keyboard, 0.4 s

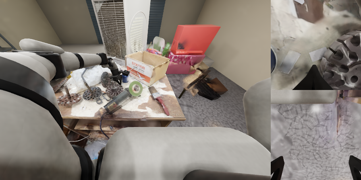R 320 668 58, 0 100 -1, -1 1 100, 89. L -128 419 478, 22 96 -18, -28 -11 -95, 0. Base. Camera 459, 0 72 70, 100 0 0

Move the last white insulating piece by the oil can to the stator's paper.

L> a4 f16 e3
